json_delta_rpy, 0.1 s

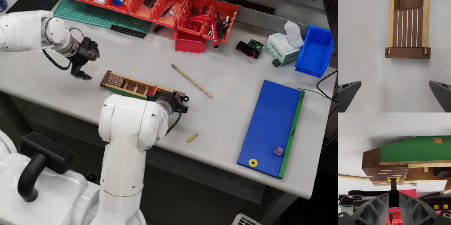R 546 -63 76, 78 12 -61, -15 99 1, 12. L 505 264 86, 33 -17 -93, -94 -17 -30, 81. Camera -101 -397 1181, 45 24 -86, 48 -88 0

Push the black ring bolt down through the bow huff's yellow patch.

{"right": {"position": {"x": 0.1, "y": 0.1, "z": -1.9}, "grip": 0.00}}
